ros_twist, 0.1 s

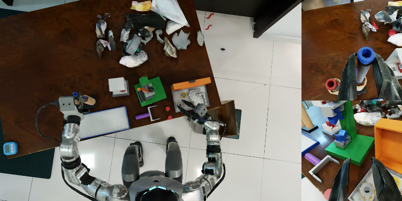R 349 -142 106, 65 75 -13, 73 -66 -18, 26. L 395 290 265, 91 0 -41, 0 -100 -1, 18. Camera 261 5 1189, 10 -1 -99, -5 -100 0

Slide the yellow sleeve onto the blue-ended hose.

right_twist: {linear: {x: 0.000, y: 0.000, z: 0.000}, angular: {x: 0.00, y: 0.00, z: 0.00}}
right_gripper: {position: 0.026}
left_twist: {linear: {x: 0.000, y: 0.004, z: 0.058}, angular: {x: 0.00, y: 0.00, z: 0.00}}
left_gripper: {position: 0.000}
